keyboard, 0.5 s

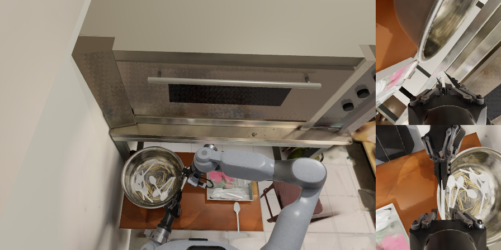R 12 1135 332, -29 96 0, -88 -26 39, 27. L -7 1128 280, 38 11 92, -56 -77 32, 7. Camera 1316, 2 87 50, 100 -2 0

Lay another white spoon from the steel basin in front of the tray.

R> d1 w2 k1 x15 L> d1 f1 s1 k13 q4 l31 x7
